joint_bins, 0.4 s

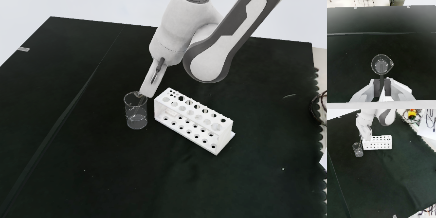R joints 1 21 -1 -129 2 172 43, 610 0 169, 37 1 -93, 0 -100 -1, 7. Camera 395 702 764, 18 -70 -69, -97 -25 0

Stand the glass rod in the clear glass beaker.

129 118 127 126 127 121 129 234
